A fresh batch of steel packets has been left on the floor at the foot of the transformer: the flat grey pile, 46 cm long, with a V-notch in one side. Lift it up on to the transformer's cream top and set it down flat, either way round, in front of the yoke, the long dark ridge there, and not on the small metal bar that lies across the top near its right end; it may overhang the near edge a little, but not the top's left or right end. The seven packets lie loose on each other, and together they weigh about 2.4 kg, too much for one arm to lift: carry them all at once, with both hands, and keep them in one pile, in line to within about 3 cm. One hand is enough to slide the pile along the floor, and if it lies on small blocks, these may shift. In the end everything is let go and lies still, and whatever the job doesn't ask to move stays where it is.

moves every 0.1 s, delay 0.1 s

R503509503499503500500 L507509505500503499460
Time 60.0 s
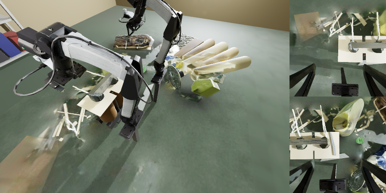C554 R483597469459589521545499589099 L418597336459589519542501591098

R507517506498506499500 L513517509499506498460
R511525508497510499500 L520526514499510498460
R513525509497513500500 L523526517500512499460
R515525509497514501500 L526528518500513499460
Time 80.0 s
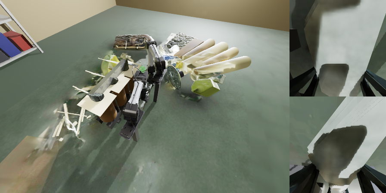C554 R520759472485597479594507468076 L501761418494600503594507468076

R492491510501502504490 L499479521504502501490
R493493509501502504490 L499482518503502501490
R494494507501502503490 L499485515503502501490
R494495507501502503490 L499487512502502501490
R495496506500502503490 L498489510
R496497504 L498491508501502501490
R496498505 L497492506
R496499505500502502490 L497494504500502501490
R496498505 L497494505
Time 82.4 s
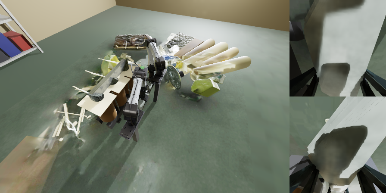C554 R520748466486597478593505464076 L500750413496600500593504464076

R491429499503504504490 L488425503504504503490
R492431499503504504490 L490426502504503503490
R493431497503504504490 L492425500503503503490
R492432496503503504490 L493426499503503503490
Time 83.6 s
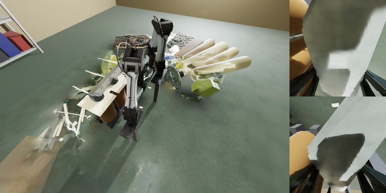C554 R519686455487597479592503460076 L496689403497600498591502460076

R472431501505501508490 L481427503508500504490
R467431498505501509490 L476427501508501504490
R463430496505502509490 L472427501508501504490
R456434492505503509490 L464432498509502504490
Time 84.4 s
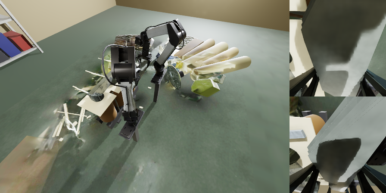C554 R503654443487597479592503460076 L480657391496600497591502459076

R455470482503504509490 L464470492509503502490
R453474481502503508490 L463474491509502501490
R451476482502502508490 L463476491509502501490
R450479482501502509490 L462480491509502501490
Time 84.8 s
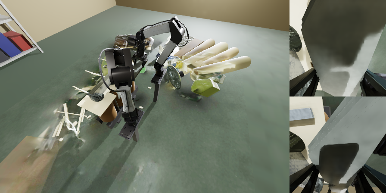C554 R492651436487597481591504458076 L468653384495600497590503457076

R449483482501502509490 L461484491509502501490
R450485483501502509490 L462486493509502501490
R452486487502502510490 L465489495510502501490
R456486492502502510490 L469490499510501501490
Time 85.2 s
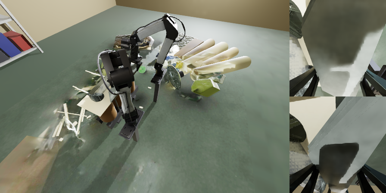C554 R481653428487597480590503457076 L456654377496600495590502456076

R460486495503501510490 L474490502510501501490
R463485497502501510490 L479489504510501501490
R472487500502501508490 L485490507510501501490
R478489502502501507490 L489490509510501500490
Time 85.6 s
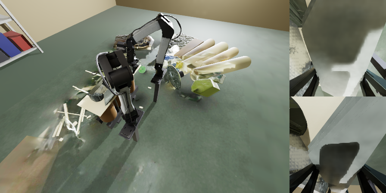C554 R474655424486597480590504456076 L449657373495600496590503456076

R482489503502501506490 L492489510509501500490
R484490504502501506490 L492489511509501501490
R485492505502501505490 L492489511509501501490
R487494505502501505490 L492490510509501501490
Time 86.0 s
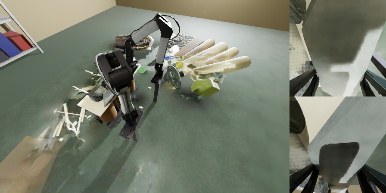C554 R473657423486597480590504457076 L447658372496600496590502456076

R488495504502501504490 L492490510508501501490
R490494505502501504490 L492489511508501501490
R491493505502501504490 L493488511508502501490
R491492506502501504490 L494487512508502501490
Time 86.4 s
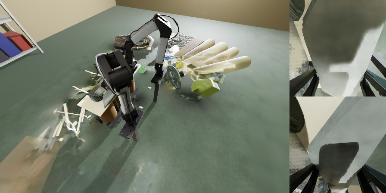C554 R472658423486597480590504457076 L447660371496600497590502456076

R492492506502501504490 L494487512508502501490
R492491507502501504490 L494486513508502501490
R492491507502501504490 L494486513508502501490
R491491507502501504490 L494486513508502501490
R491491507502501504490 L494486513508502501490
R491491507502501504490 L494486513508502501490
R491491507502501504490 L494486513508501501490
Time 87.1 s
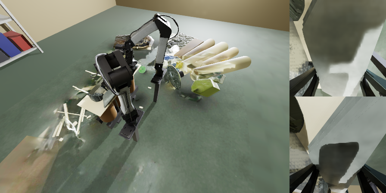C554 R472658422487597480590503457076 L447660371496600497590502456076

R491491507502501504490 L495487512507501502490
R491491507502501504490 L495487512506501502490
R492491506502501504490 L495487511506500502490
R492491506502501504490 L495487511506500502490
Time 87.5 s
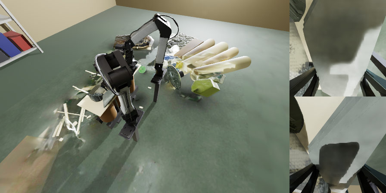C554 R472658423486597480590503456076 L446660371497600498590502456076

R492494506502501504490 L496489512507501502490
R492497507503501505490 L496492513507501502490
R493500507503501505490 L497494513507501503490
R495501506502501504490 L499495512507501502490
R498504505502501502490 L503497512507501500490
R499507505 L505498513508501499490
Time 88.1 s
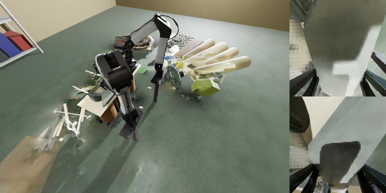C554 R470659424483597481590507456076 L444660372494600500589506455076

R498508505501501502490 L505499514508502499490
R499508505 L505498514508502499490
R500509504 L506499513508502499490
R500510503 L507501512507502498490
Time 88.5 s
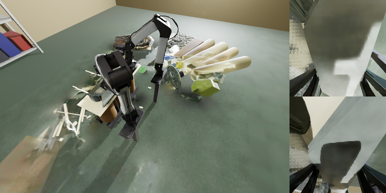C554 R469660424481597482589509456076 L444662373492600502589508456076

R501509503 L507500512507502498490
R502509503 L507500512506502498490
R502510503 L506501512506502498490
R502509503 L506501511506502498490
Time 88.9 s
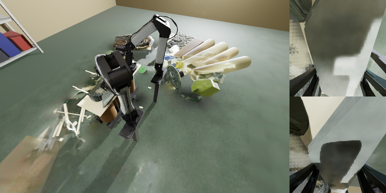C554 R469662424481596482590510457076 L444663373492600503589509456076

R502510503 L506502512506502497490
R503511503 L506504512506502497490
R503510503 L506503512505502497490
R503511504501502499490 L506504512505502497490
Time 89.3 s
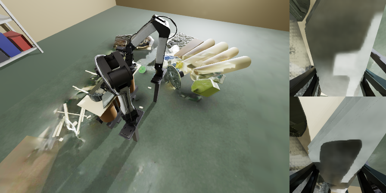C554 R468664424480596481590510457076 L443665373492600504590509456076

R503512504501502499490 L506505513505502497490
R503511504502502498490 L506504512505502497490
R504511503502502498490 L507505512505502497490
R503511504502502499490 L507506512505502497490
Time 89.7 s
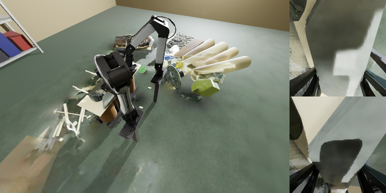C554 R468666424480596481590510457076 L443666373492600504589509456076

R503510504502502499490 L506505512505502498490
R504511504502502498490 L506505512505502497490
R503511503502502498490 L506506512505502497490
R503510503502502498490 L506505512505502497490
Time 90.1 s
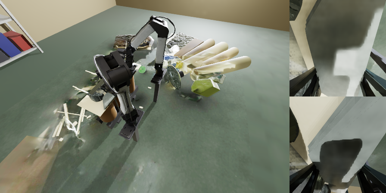C554 R468668424480596481590510457076 L443668373492600504589509456076

R504511504502502498490 L507506512505502497490
R504512503502502499490 L507506512505502498490
R505512503501502498490 L507506511504502497490
R505512502501502498490 L508504510504502497490
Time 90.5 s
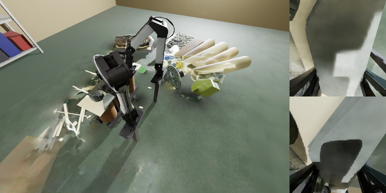C554 R468669424480596482590511457076 L443670373492600505589510456076

R500500500500500500490 L500500500500500500490
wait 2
L501500502
R499500500500500500522 L501500502500501500523
R499500500500500500522 L501500502500501500523
R499500500500500500519 L501500502500500500520
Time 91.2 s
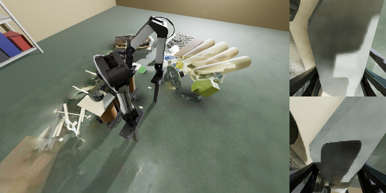C554 R468669425480596482590511457088 L443669374491599507589511455088

L504507498498498498500
L506511495497496497500
L506512495497496497500
R498492498499500504500 L505503496499496499500
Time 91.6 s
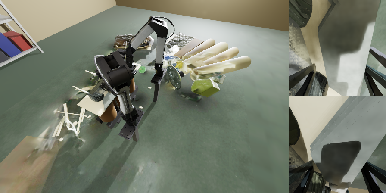C554 R468669425479596483590512457097 L442667375490599509587513453098

R497484498499500507500 L505495498502496501500
R495472497500500511500 L504484500506495504500
R495465497500500514500 L502479501508495505500
R500463495500500515500 L506478497508495505500
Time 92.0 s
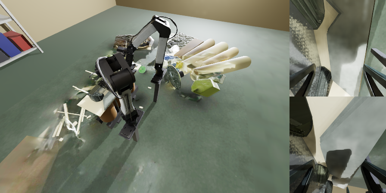C554 R465664425471594483588519457097 L441660377484597517586522454098

R505462494500500516500 L511482494507495504500
R514473492500500511500 L517491490505495502500
R521486490500500506500 L522501486501494499500
R520500492 L518514486497494496500
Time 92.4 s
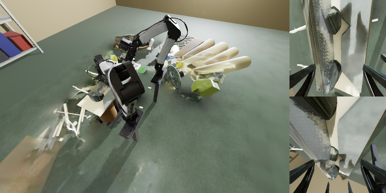C554 R464649424452586484582538457097 L442646378474591533582539458098

R517508495500500497500 L512521488494493495500
R513512497500500495500 L508525488493493494500
R513513497500499495500 L508526488493493494500
R513513497500499495500 L507526488493493495500
